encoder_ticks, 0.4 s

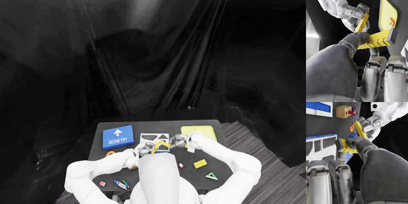R joints 79 -56 -8 92 -36 17 -10, 429 -100 176, -37 80 -47, -79 -1 61, 9, tips -40 -88 194, -39 -102 193, -22 -77 99, -3 -78 93, 16 -85 82. L joints 87 -49 -32 103 -13 -17 11, 423 9 177, -9 -97 -21, 80 6 -60, 9, tips -44 82 193, -45 99 191, -28 75 100, -8 77 94, 9 86 86. Camera -46 25 1231, 66 -2 -75, -7 -100 -3
2947,1409,1960,3100,1640,2246,1930,9,-40,-88,194,-39,-102,193,-22,-77,99,-3,-78,93,16,-85,82,3042,1489,1689,3221,1902,1850,2173,9,-44,82,193,-45,99,191,-28,75,100,-8,77,94,9,86,86

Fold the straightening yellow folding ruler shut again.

2870,1363,1969,3167,1733,2123,1990,0,-40,-87,194,-39,-102,193,-22,-77,99,-3,-78,93,16,-85,82,2945,1499,1741,3226,1990,1810,2287,0,-44,82,193,-45,98,191,-28,75,100,-8,77,94,9,86,86
